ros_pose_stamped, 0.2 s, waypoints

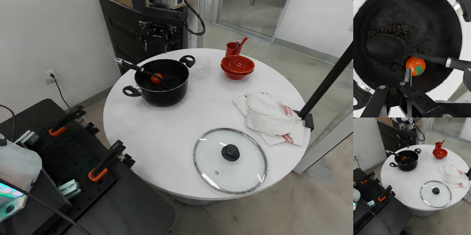R 579 106 213, -14 17 -97, -68 70 22, 72. Camera 127 -382 563, 49 43 -76, 63 -78 -4
pose: {position: {x: 0.5791, y: 0.1062, z: 0.2135}, orientation: {x: 0.373, y: -0.921, z: -0.107, w: 0.032}}
gripper: {position: 0.0724}

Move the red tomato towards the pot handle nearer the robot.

pose: {position: {x: 0.6092, y: 0.1210, z: 0.1798}, orientation: {x: 0.404, y: -0.906, z: -0.126, w: 0.023}}
gripper: {position: 0.0726}
